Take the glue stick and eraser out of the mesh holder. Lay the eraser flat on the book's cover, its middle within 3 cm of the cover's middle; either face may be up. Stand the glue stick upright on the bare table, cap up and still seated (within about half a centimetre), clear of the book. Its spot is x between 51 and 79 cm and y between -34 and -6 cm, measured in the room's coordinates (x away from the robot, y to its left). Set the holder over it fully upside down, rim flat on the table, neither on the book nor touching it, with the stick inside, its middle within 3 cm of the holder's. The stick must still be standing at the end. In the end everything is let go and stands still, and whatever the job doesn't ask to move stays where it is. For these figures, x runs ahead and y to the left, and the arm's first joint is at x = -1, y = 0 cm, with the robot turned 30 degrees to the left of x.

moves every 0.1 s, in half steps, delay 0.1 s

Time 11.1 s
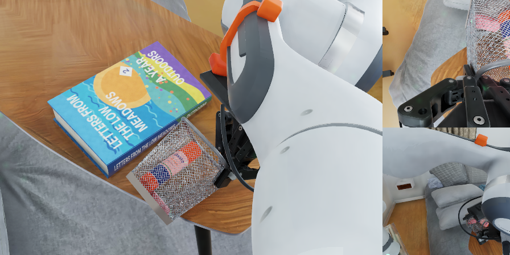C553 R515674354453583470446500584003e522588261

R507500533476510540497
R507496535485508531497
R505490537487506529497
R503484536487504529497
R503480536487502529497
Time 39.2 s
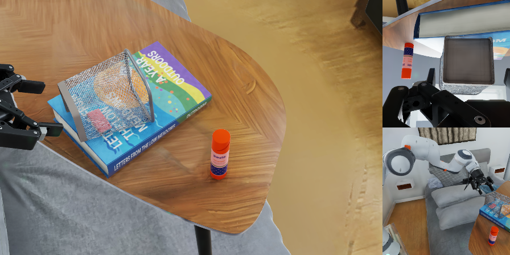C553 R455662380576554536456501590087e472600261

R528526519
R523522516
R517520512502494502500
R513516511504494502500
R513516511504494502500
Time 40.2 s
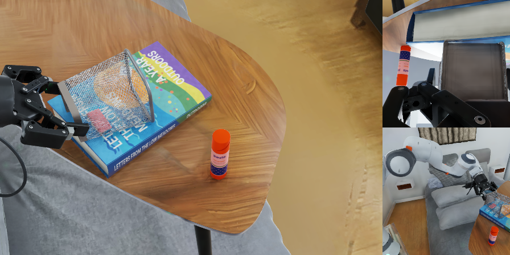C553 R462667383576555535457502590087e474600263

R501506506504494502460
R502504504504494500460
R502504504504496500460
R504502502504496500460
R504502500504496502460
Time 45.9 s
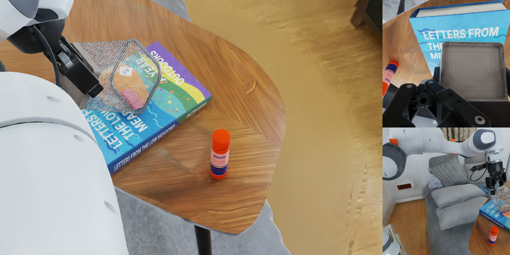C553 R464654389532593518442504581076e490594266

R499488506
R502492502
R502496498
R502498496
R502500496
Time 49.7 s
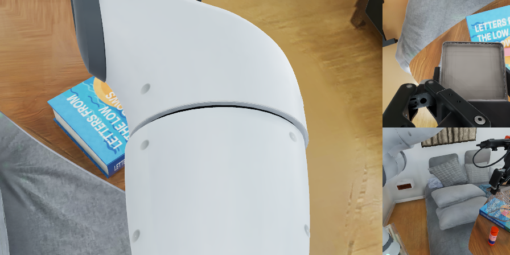C553 R495632374486598486452506588076e510593270

R564490458487500529490
R551492467490498523490
R549516474489498527490
R544538482487498531490
R535546487487498529490
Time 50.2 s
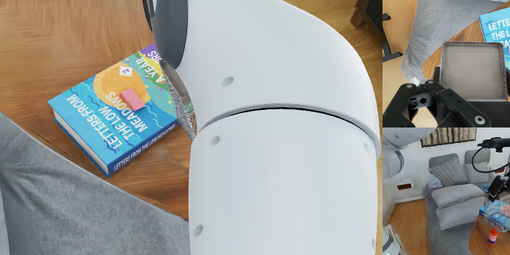C553 R506632368474594480454506588076e516593269

R532564497487498529490
R525576508489496531490
R513568511491496527490
R512576517489496529490
R514574519491496529490
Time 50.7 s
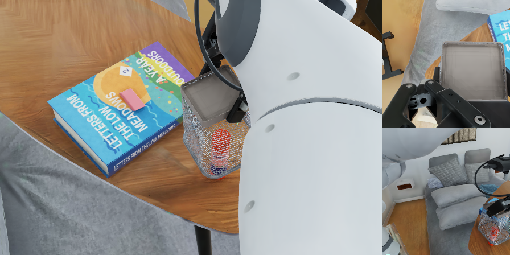C553 R512644366460587472454507588076e522595271

R510558519494496526490
R510552517496496522490
R509544515498496518490
R505528514501496514490
R501528514501496510490
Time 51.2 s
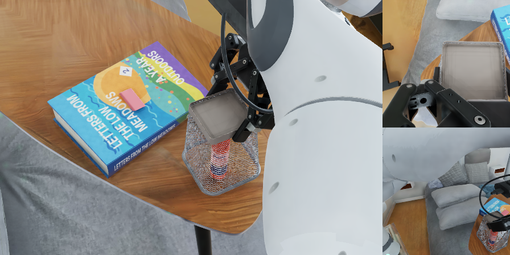C553 R514656367452581467453507588076e525601275

R501526514503496508490
R499528514503496508490
R501522514505498507490
R501522516505498507490
R501522516505498507490
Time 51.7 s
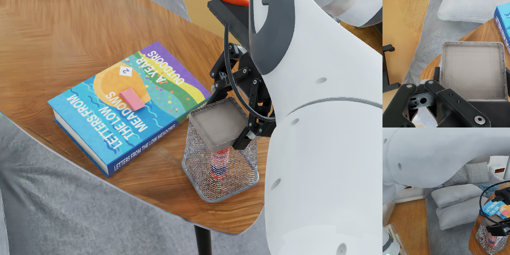C553 R514660367451580466452508587076e526602276

R501524516505498507490
R501526516505500507490
R500528518506500505490
R501522516506500505490
R501514516506498505490
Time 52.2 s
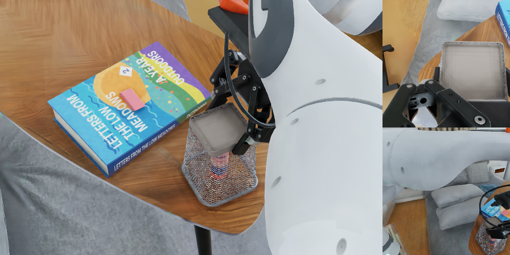C553 R514663367451580466452508587076e526602276

R501508516508498505490
R501506516508498505490
R501504516506498505490
R501504514506498505490
R501504514506500505490
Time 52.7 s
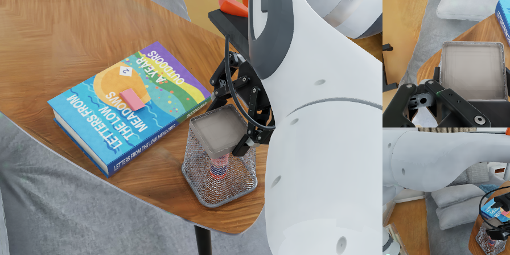C553 R514664367450580466452507587076e526602276

R499504512
R501502508
R502502504
hold
hold
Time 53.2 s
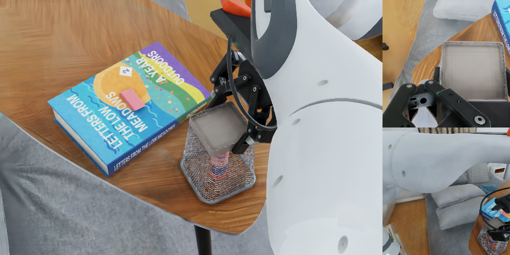C553 R514665369449580468451504587076e526602276

hold
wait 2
R500498500500498500514
R500498500500498500512
R500498500500500500512
R498500500498500500507
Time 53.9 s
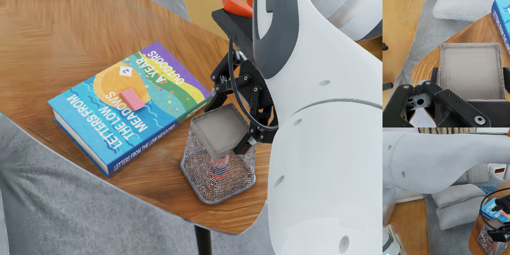C553 R515665369449580468451504587084e526602276

hold
hold
hold
hold
hold
R500498496
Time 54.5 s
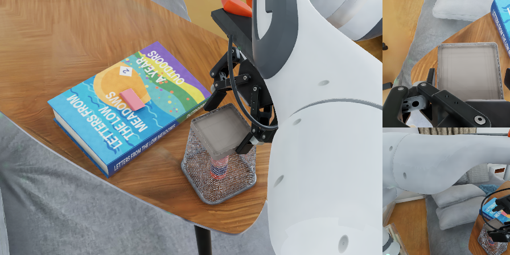C553 R514665369449580468451504587088e526603277

R500496498
R510476503505500492500
R519458510509500487500
R516438499514500477500
R509426485517500469500
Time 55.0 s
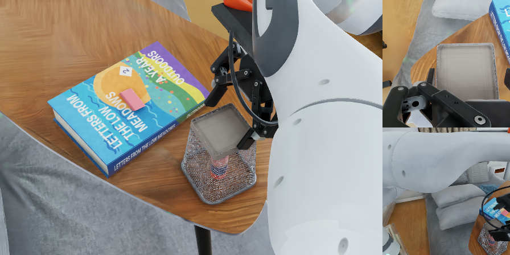C553 R515662370450581469451503587088e526602276

R491418463521500464500
R477418446526502460500
R469422427526502458500
R468428413526502460500
R483456424519502472500
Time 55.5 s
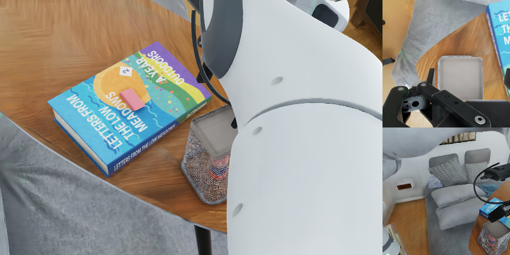C553 R512646368468593480450501587088e519590265

R497484440514502483500
R512508459507504491500
R518522476505504494500
R518522484503502494500
R513516487505502494500
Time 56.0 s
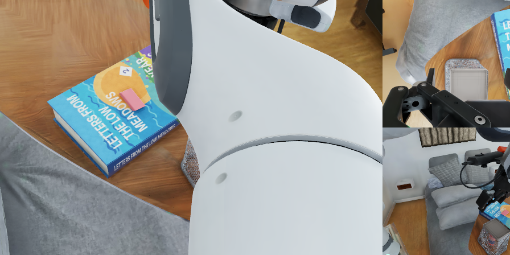C553 R509641361475596486451500587088e515581252

R507510485
R501508484
R499508486
R501510492
R500508498
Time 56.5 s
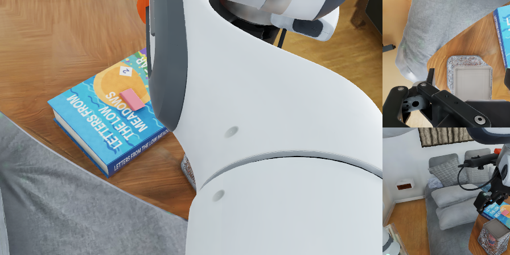C553 R510641359477597488452499588088e515580249

R502506502
R502502504
R501500506
R499498506
R499498506
R499498506
R499498506
R499498506
R499500506
R499500506
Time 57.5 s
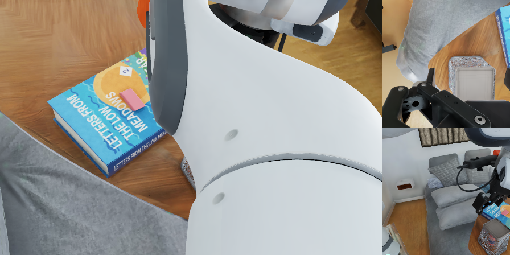C553 R510642359477597488452500588088e515579249

R500502504
hold
hold
hold
hold
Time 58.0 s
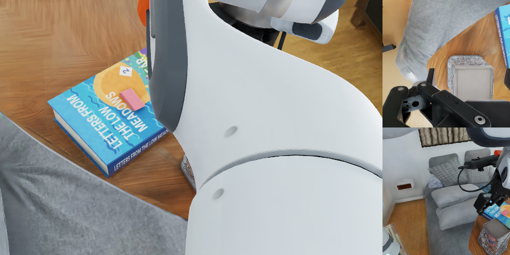C553 R510643360477597488452500588088e515580249

hold
R500498496
R500498496
R500498496
R500498496
R500498496
R500498496
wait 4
